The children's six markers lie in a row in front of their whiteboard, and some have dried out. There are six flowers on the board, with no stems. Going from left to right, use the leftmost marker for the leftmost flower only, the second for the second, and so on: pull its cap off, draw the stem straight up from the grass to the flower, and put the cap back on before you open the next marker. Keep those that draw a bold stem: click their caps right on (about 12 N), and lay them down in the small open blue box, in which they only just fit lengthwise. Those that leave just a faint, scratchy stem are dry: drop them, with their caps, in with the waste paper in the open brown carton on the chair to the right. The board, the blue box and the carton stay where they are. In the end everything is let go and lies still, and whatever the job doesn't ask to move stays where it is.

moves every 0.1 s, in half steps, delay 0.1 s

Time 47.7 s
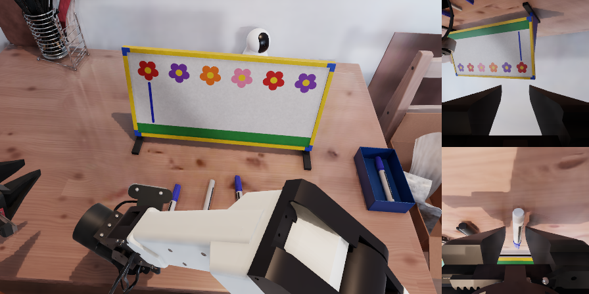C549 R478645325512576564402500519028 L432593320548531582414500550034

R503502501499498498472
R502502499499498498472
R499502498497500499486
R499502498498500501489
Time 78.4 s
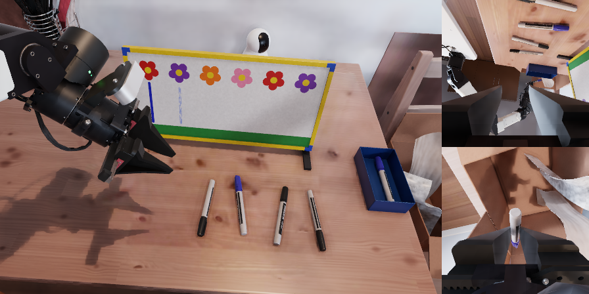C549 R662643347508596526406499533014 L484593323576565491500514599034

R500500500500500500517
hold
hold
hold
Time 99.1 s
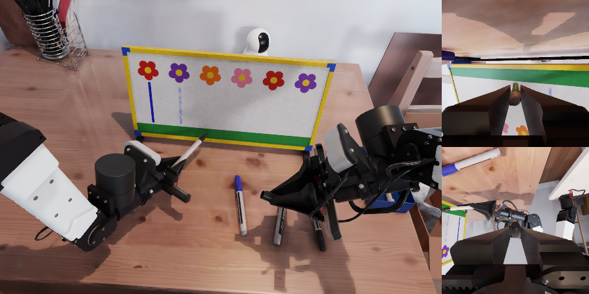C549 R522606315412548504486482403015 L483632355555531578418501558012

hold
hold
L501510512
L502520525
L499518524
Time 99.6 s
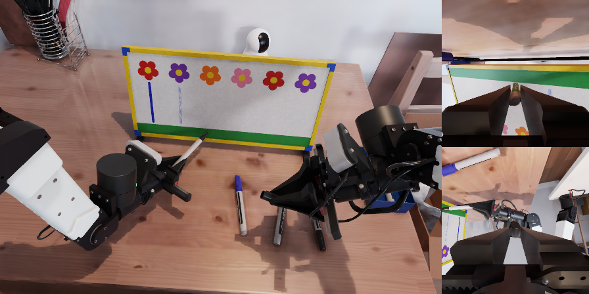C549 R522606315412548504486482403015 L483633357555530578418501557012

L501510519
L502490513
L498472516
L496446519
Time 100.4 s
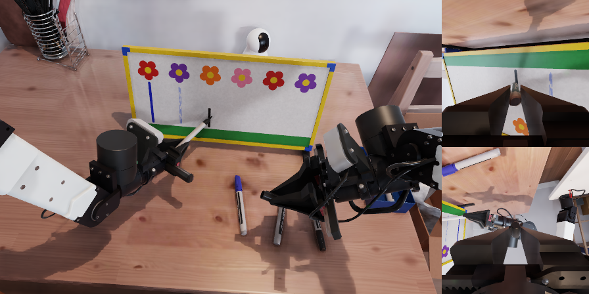C549 R522606315412548504486482403015 L485624361557531576419501559012

L492442520
L492444520
L493438522
L492442520
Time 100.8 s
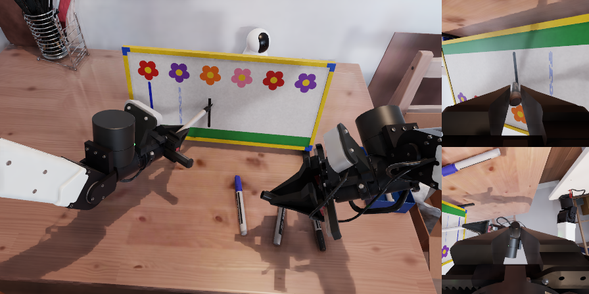C549 R522606315412548504486482403015 L485614363557532576420502560012

L490444521504494499490
L488440522
L489440512503494501490
L487450499504494499490
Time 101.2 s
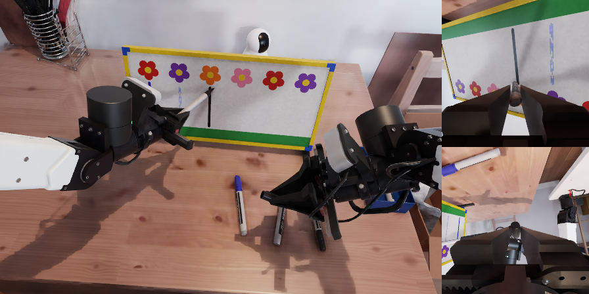C549 R522606315412548504486482403015 L485604366557531576420501559012

L491474465499502503490
R503500501 L496486436493512504490
L501492451495512503490
L507496460493520507490
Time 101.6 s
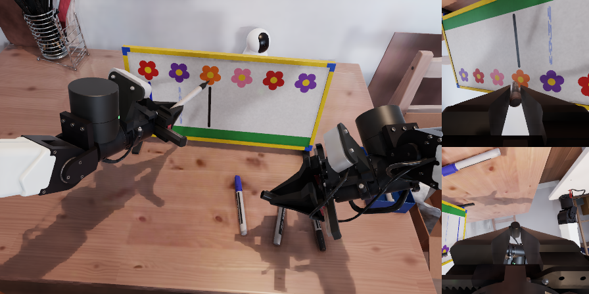C549 R522606316413548504486482403015 L483598360557531576420500560012

R502502499 L508500454491530511490
R504502499499500503490 L508496444489538512490
R504502499 L510494443487540513490
L511496440487540513490
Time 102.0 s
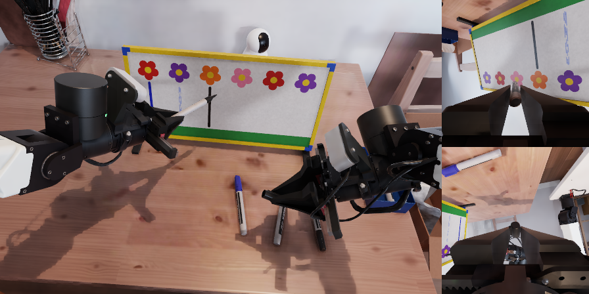C549 R522606316413548505485482403015 L485597351568539563432500573012

R499500496 L508496440487540513490
R499500496499500506490 L507496445487540513490
R499500496 L506496448486540512490
R499498498 L506498451486540512490
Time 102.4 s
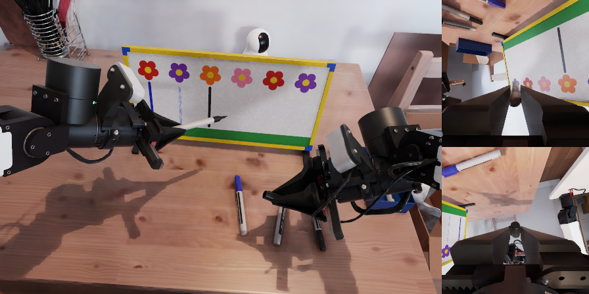C549 R523606316412547504485482403015 L486595342577549542451501587012

R497498499 L504500452486540512490
R496498501 L504498452486540512490
R493498500 L503498450486540512490
R493498500 L503498450486540512490
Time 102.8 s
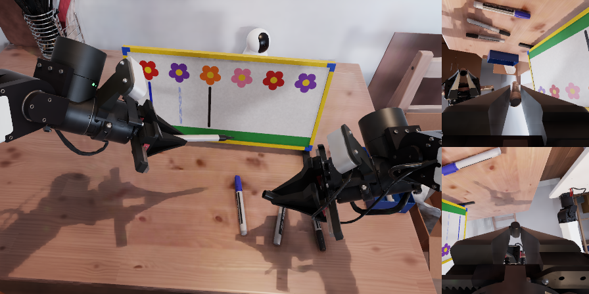C549 R522606316411546505486482403015 L487595335580557519473505596012

R493498500 L503498450486540512490
R496498501 L503496450487540509490
R496498501 L503494450486536507490
R496500501 L502494460489528505490
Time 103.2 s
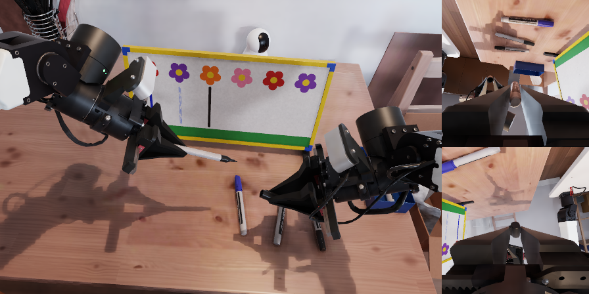C549 R521606316411546504486482403015 L488594329576565497495511599012

R496500501 L505496468492520503490
R497500502 L508498473493514500490
L511498476493512500490
R498500501 L513496479493512500490
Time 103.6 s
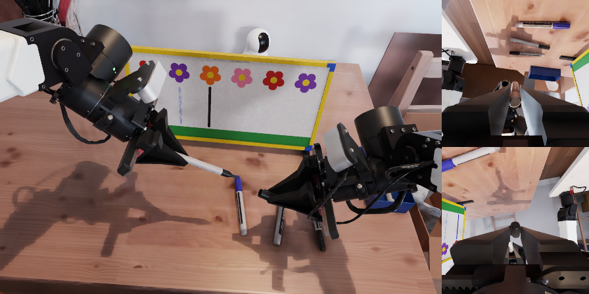C549 R521606316411546504486482403015 L489595325573567487506514599012

L513496479493512500490
R498500501 L510496479493510500490
L506496484494506499490
L502494489494504499490
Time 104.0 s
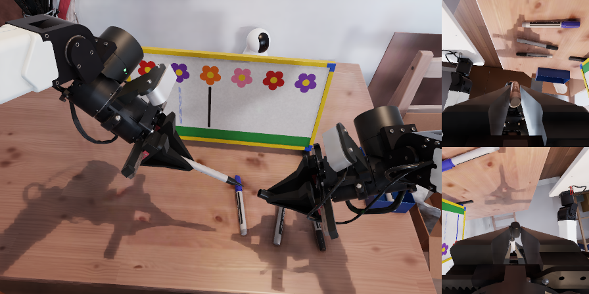C549 R520605316411546504486482403015 L491595323571568481511515598012

L501494490
L501494490
L501494490
L502494492
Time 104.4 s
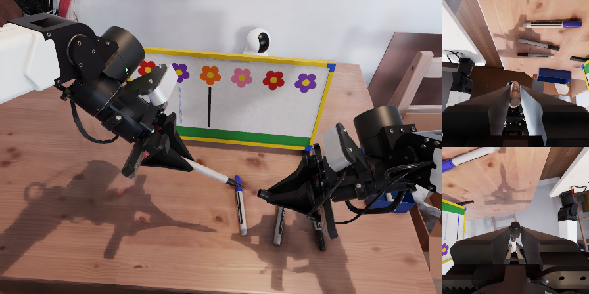C549 R520606316411546505486482403015 L491595323571568480512516598012

L503496493
L501496494
hold
hold
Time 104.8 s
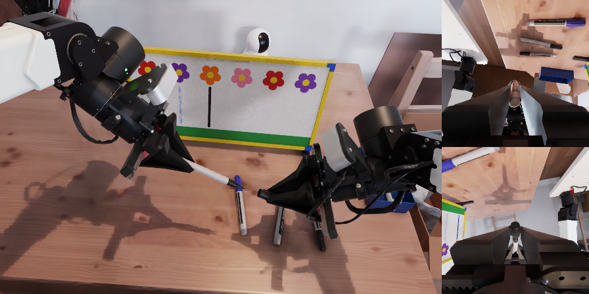C549 R520606316411546505486482403015 L491594322571567479513517598012

hold
hold
R496498501 L503500501
R494498502 L507498500
R491496504 L512500499
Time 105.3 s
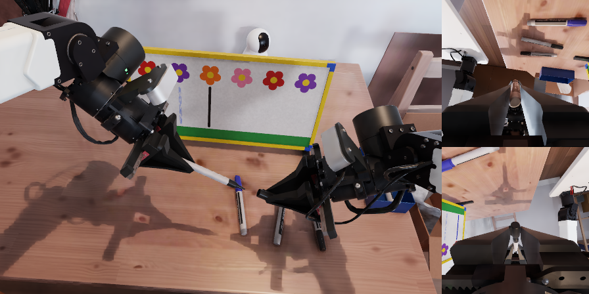C549 R520605316411546504486482403015 L491594321571567479513518598012

R488494503 L514504500
R492496503 L508504502
R492498503 L508506502
R488496503 L513508501
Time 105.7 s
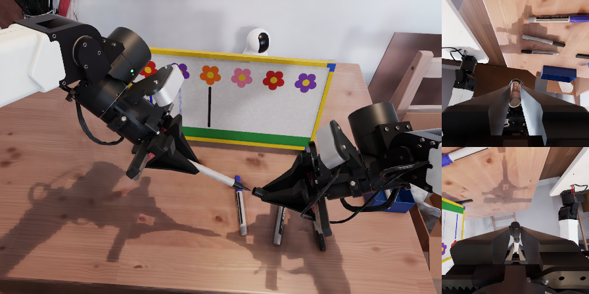C549 R518605316411546504486482403015 L493594321572566478513517598012

R486494504 L516510499
R487496506 L516508499
R493498504 L507506500
R498502504 L503506501
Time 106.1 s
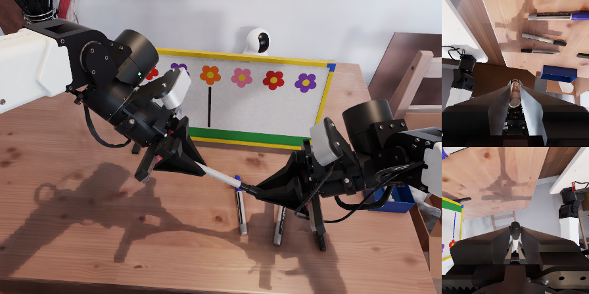C549 R516604316411545504486481403015 L496595321572566478513518598012

L503504501
hold
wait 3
R491492501502498503490 L509502496499500498490
R480482499503494508490 L518504491499502496490
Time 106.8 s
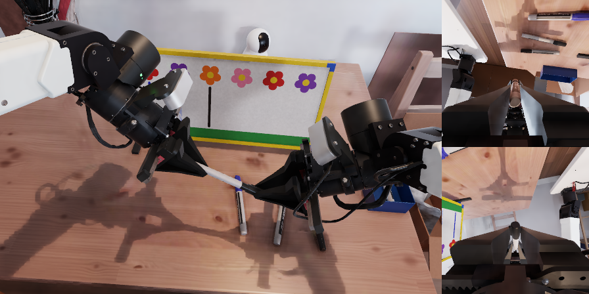C549 R515604317411545504486482403015 L496595321572566479513518598012

R478476496503492512490 L521500488498504494490
R476464492507490517490 L525494483497508492490
R472454490507488522490 L527492480496510491490
R468450488507484524490 L532490476494510487490
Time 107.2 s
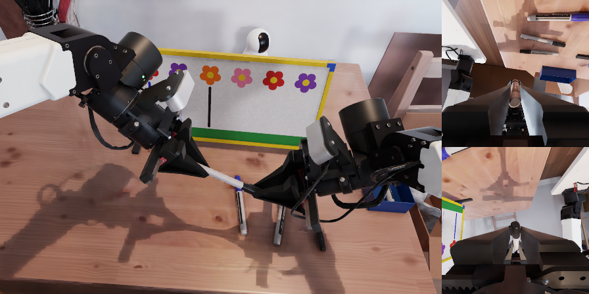C549 R515604317412546505485482403015 L497596321572567479512517598012

R468452488507484524490 L529492476494510487490
R470452487507484524490 L528490477494510487490
R479462490505488518490 L522492483496508491490
R487474494504492514490 L514494488497504492490
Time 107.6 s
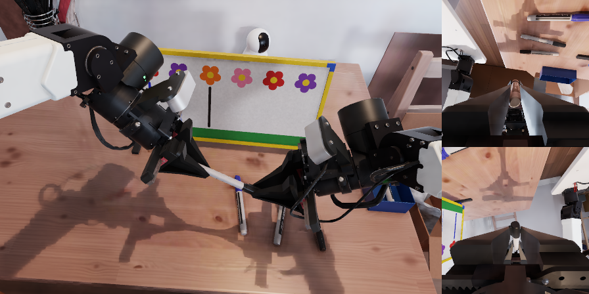C549 R515604317412546505485481403015 L497596321571567479512518598012

R486474493504492514490 L514494488497504492490
R492480496504496509490 L509494492499504496490
R498488497502498506490 L504496495499502498490
R501494497501498504490 L499498496
R501498497499498503490 L497498499500500500490
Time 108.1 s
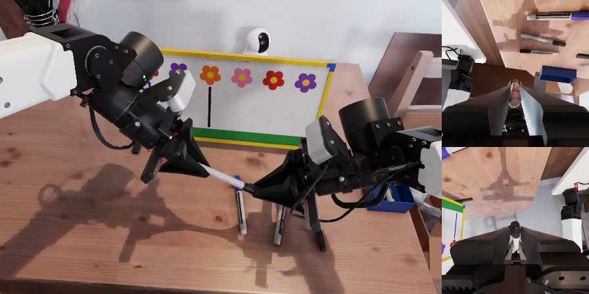C549 R515604317412547505485482403015 L497596321572567479512517598012

R504502499498500501490 L493500500
R507506500496502498490 L489500502499498503490
R513512501497504495490 L486500504
R516514502497504495490 L484500506501496504490
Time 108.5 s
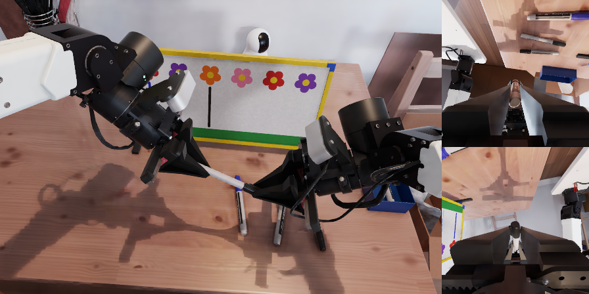C549 R515604317412546505485482403015 L497596321571567479513517598012

R514514503497504495490 L484502506
R513512501498504494490 L486502504
R513512501498504494490 L486502504
R514512503498504494490 L486502504
R513512501498504494490 L486502504
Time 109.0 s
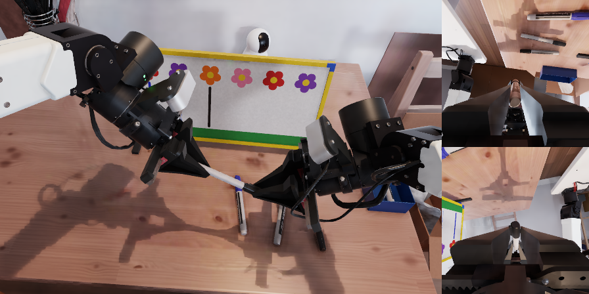C549 R515604317411546505485482403015 L497596321571567479513517598012

R511512502498504494490 L486502504
R511512502498504494490 L486502504
R511512502498504494490 L486502504
R511512502497504495490 L486502504
R511512502497504495490 L486502504
R509512503498504494490 L486502504
R509512503498504494490 L486502504
R511512502498504494490 L486502504
R503504501499502498490 L493502500499498503490
R496496498499500503490 L499502496498500501490
R497496499 L499502496498500501519
R496496498 L497500499498500501519
R496496498 L497500499500500500514
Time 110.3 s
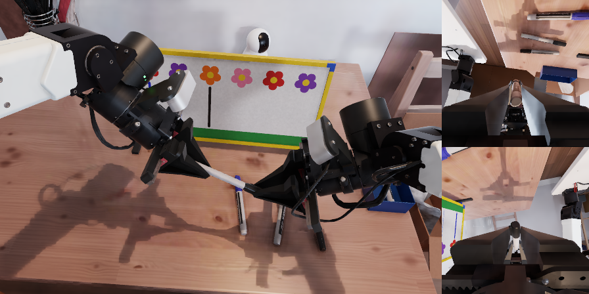C549 R515604318412547506484482403014 L497596321571567479513518598021

R493492493499496506490
R493492493499496506490
R490490492499496506490
R491490494499496506490
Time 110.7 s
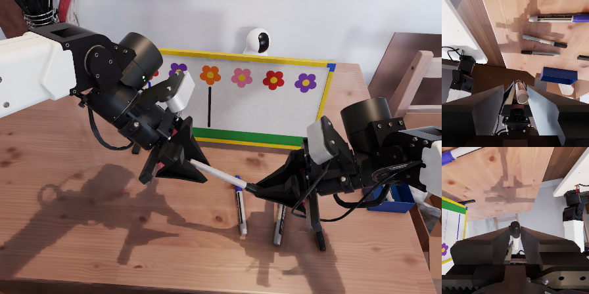C549 R516605318412548506484483403014 L497596320571567478512518598029

R512500492 L486494504502500499505
R534510489 L471488507500500500505
R553512501497512495490 L467488505499496498500
R560508511491526489490 L473490499501494497500
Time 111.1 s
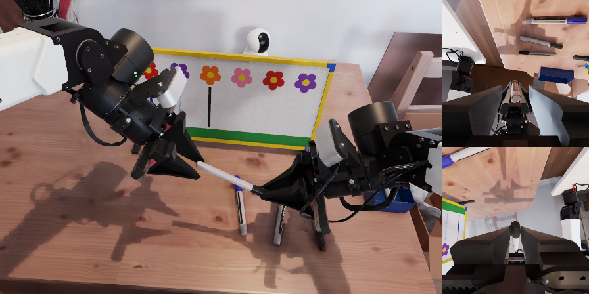C549 R519605317412546506483481403014 L493595322571567480511517598033

R563506518489534483490 L477492498501492494500
R564510520485538481490 L479492502501492494500
R567510521483540482490 L479492502501490494500
R567512521483540482490 L479492502501490494500
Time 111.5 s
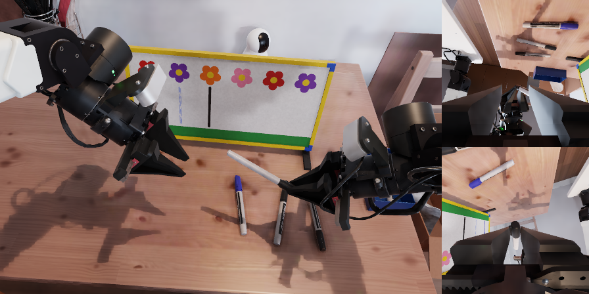C549 R531605320419555521462478410014 L488594322573567485506515599033

R567512521483540482490 L479490502501490494500
R568512519483538482490 L481490503501490494500
R569510521485538481490 L488494501502494496500
R568510522485540481490 L498496501
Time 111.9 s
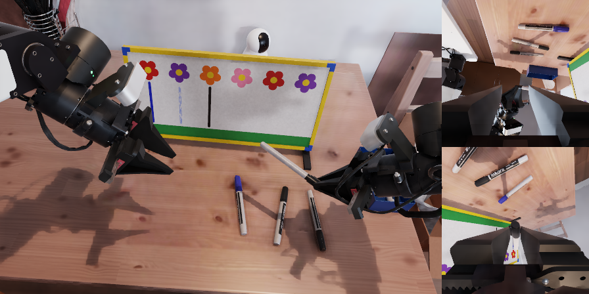C549 R544608324432566533439475425014 L483593323575566491500513599033

R568510522485540481490
R570510523485540481490
R570512523488540482490
R572514522488540482490
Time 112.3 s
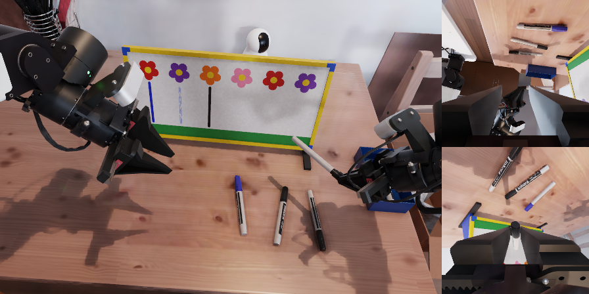C549 R556610328450576541420477445014 L483593323575565492500512599033

R572516524487540480490
R572516524487540480490
R572518522485540481490
R574516521488542482490
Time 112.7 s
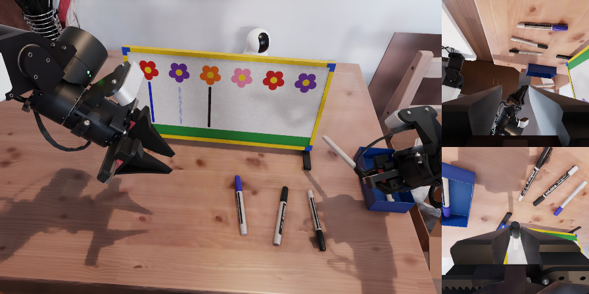C549 R569613332469584544407483468014 L483593323576565492500513599033

R574516521488542482490
R574516521488542482490
R572516522487540480490
R568518519487540480490
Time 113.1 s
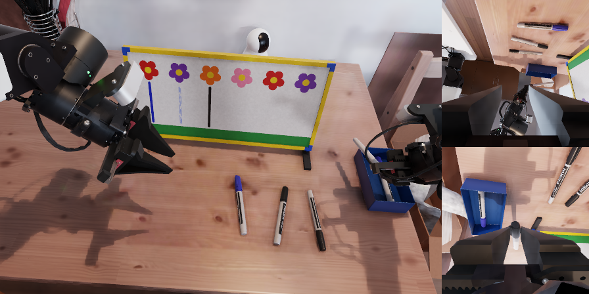C549 R581617335489590541401492493014 L483593323576565492500513599033

R550534514493528486490
R533550509496516491490
R518558509499508496490
R512554511502504496490
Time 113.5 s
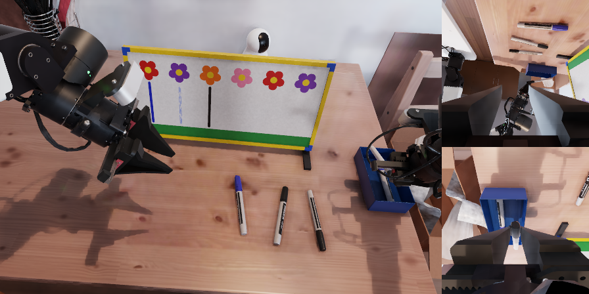C549 R588625337500593536400498507014 L483593323576565492500513599033

R509532511504504495490
R509518518504502495490
R509514525
R507518517509502496490
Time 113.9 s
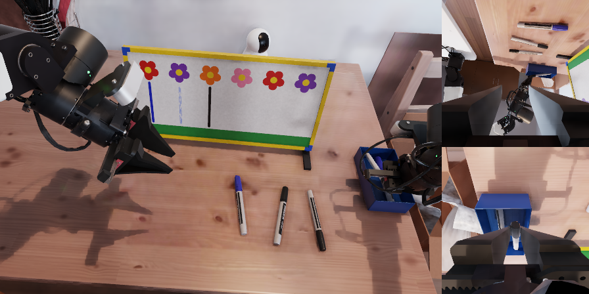C549 R589632339501593536400498508014 L483593323576565492500513599033

R506516508517502496490
R505514504518502495490
R507506507514502496490
R507504507512502497490
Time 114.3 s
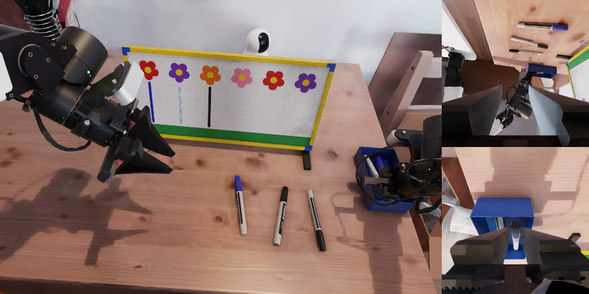C549 R589636339502590543400499508014 L483593323576565492500513599033

R506508506513502498490
R507512503515502497490
R506510506517502496490
R506504506512502497490
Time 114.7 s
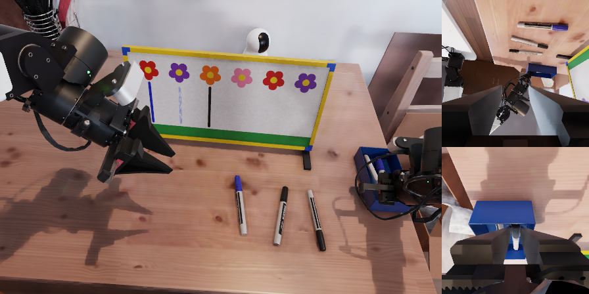C549 R589638339503587549400498509014 L483593323576565492500513599033

R506496508508500497490
R506494506
R505498504
R505498504
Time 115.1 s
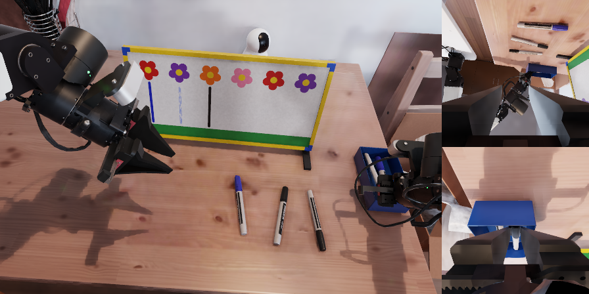C549 R589638339503585553400498508014 L483593323576565492500513599033

R505498504
R506498501
R504500502
hold
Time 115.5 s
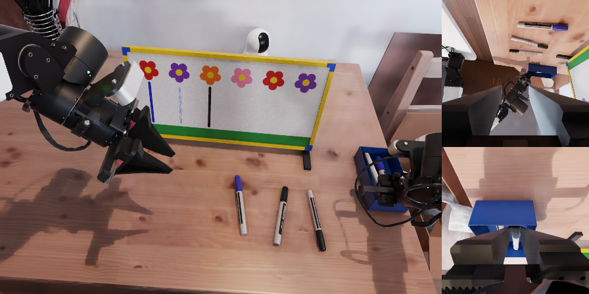C549 R589638339503585553400498508014 L483593323576565492500513599033

hold
hold
hold
R500500500499502498514
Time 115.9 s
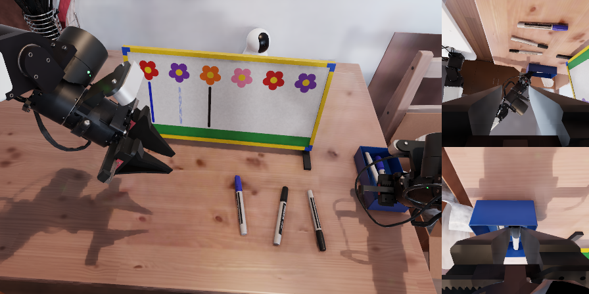C549 R590638340503585553400499508014 L483593323576565492500513599033

R500500500499500498509
R500500500500500500506
hold
hold
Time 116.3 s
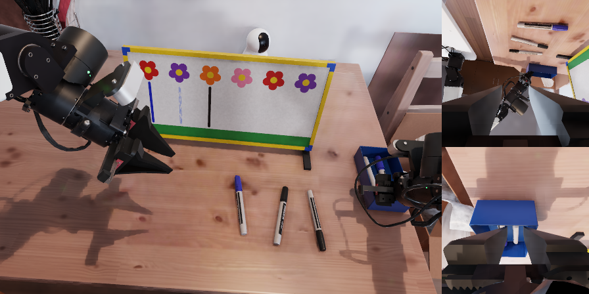C549 R590638340504585553400500509023 L483593323576565492500513599033

hold
R499470496 L502500499498502501500
R500440493 L504500499
R498436494 L505500497498504501500
R471454486501498502507 L506500498
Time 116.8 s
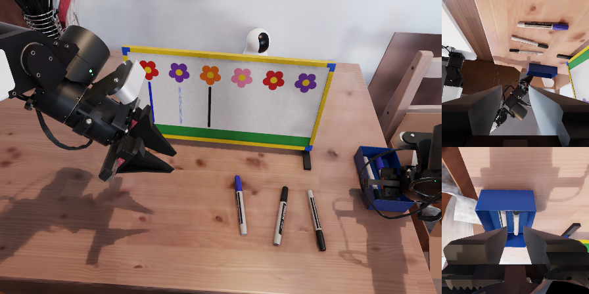C549 R590631340505584554400500509023 L484592323576565491501513599033

R444470477501494502507 L504502499498504501500
R440474478504494502505 L504502499
R438486479503496501509 L503500498498504501500
R433494482504496499508 L505500497498506501500
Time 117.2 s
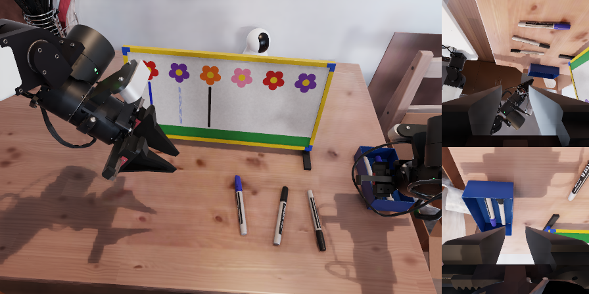C549 R581624337502582557400499504031 L485592323575565489502514599033

R427498484506496501500 L505500497
R453498491 L503502498
R453498495504500499500 L503500498498504501500
R441500494 L503500498
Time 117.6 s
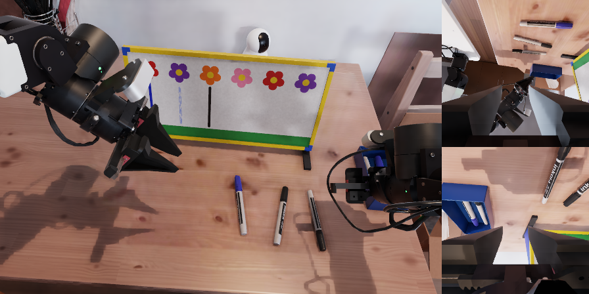C549 R568623334499581559400499500037 L486592323575565487504514599033

R427500491504498499500 L505500497
R455500494
R455502494 L504502499498504501500
R442504496503502501500 L503502501
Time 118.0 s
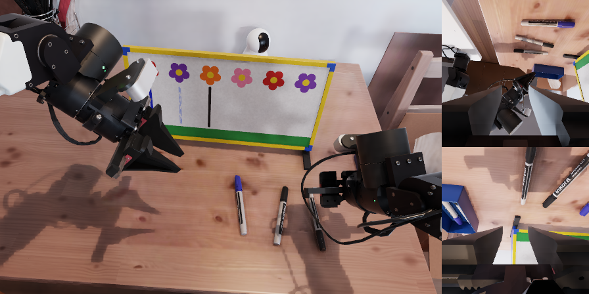C549 R557623333498580561400500498037 L487592323574565486506515599033

R427504495 L503502498498504501500
R454498499
R454498499506504501500 L503500498498504501500
R441500498506502498500 L504500499
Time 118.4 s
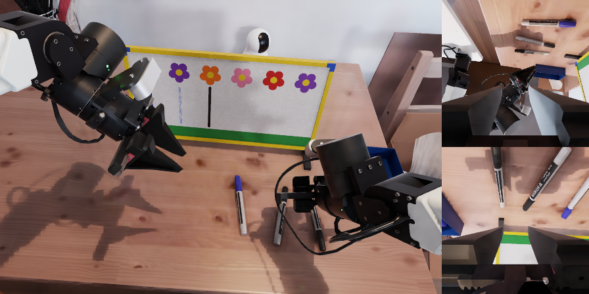C549 R545625331497579561400499497037 L487592323574566484507515599033

R427502498 L506502498498504501500
R453498502 L503502498
R455498501504504502500 L502500496498504501500
R446500498 L503500498
